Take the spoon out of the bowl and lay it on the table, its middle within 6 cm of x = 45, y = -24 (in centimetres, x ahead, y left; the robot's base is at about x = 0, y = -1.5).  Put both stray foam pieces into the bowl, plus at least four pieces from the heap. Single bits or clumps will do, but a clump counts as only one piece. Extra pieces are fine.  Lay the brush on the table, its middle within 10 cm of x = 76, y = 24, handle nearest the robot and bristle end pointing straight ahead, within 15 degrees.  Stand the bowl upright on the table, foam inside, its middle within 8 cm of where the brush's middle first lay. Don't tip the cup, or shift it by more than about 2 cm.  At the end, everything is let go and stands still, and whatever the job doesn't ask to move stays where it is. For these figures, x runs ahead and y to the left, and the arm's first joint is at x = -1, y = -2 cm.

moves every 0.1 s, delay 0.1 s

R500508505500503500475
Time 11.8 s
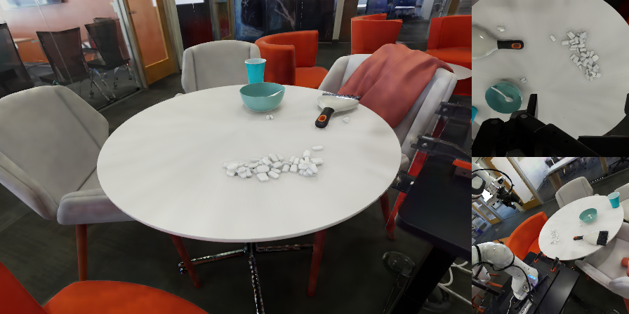C533 R565465373488598516447507415088e676407301

R501515510500506500475
R501527518500512501478
R501535526501516501488
R501537528501517501500
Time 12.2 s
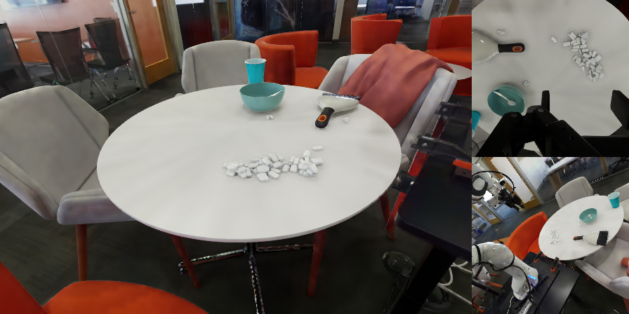C533 R565470375489598516442506419064e675406300

R501539529501518501500
R501540530502518501500
R501540530502519500500
R502541531502519500500
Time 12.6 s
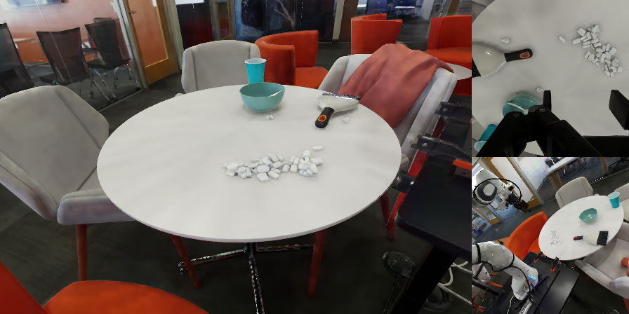C533 R566481382490598517430505429063e670404300

R501542531502519500500
R501542531501519500500
R501542531501519500500
R501543531501519500500
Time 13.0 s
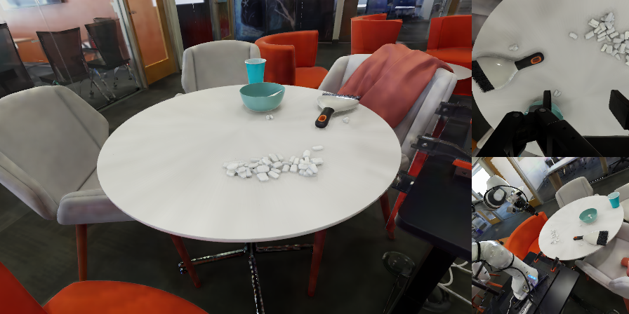C533 R567493390493598519418505443063e662400303

R501542531501519500500
R501543531501519500500
R500543531501519500500
R500543530501519501500
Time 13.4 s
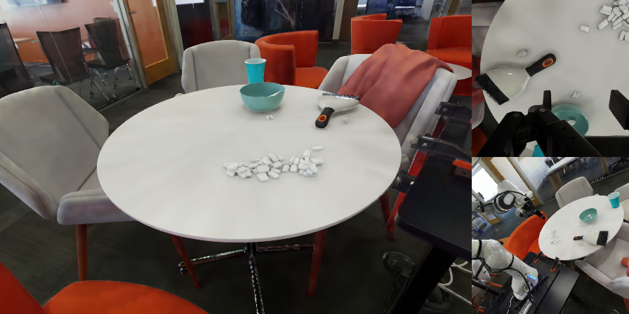C533 R569505398496598520409504459063e652396309

R499544530501519501500
R499545530501519501500
R499545530500519501500
R498545530500519501500
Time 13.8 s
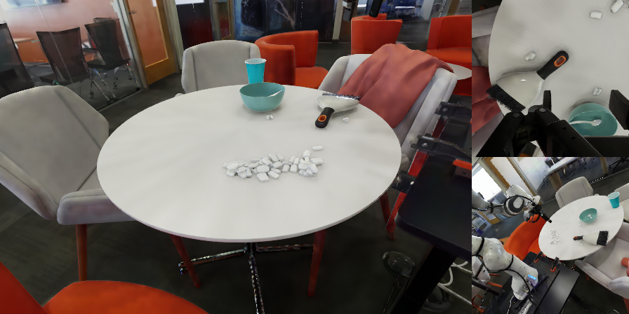C533 R570518406499598522403504477063e641394319

R496544531499519501500
R494543532499518502500
R492543532499518502500
R492544532499519503500
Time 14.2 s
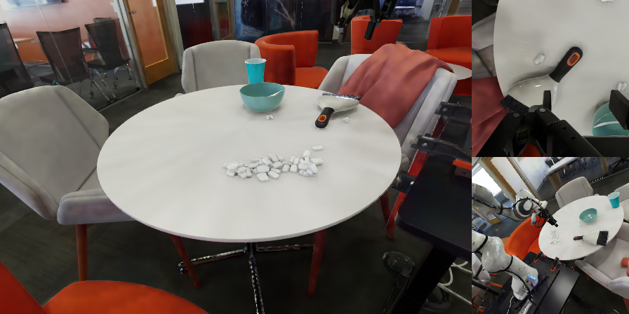C533 R573530413503597522400505495063e633394333

R492545532499519503500
R491546532499519503500
R492546533499519503500
R492546533499519503500
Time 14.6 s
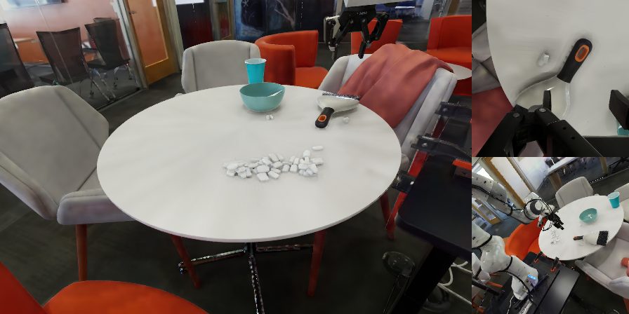C533 R573542421507597522401504513063e629397351

R493547533499519503500
R493547533499519503500
R492545530500517502500
R491534523500513502500
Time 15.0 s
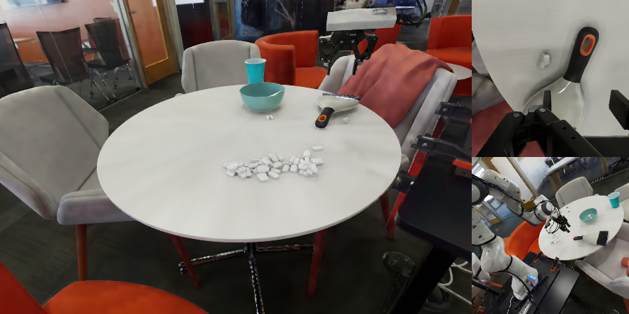C533 R574554429509598519405502531063e626404367

R491529520501511502500
R492524518501509502500
R493521518502508501500
R494519516502507501500
